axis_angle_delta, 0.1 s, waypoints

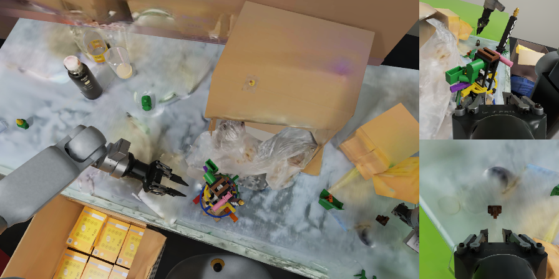R 260 -566 91, 17 -17 -97, 67 74 -1, 27. L 342 102 224, -29 -81 -51, -95 20 23, 32. Camera 151 36 1158, 34 -1 -94, -4 -100 0

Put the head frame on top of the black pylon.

right position: 0.0 0.0 0.0; rotation: 0.49 -0.77 -0.41 0.2; gripper: 2.8
left position: 0.0 0.0 0.0; rotation: 0.22 -0.78 -0.58 0.8; gripper: 3.1
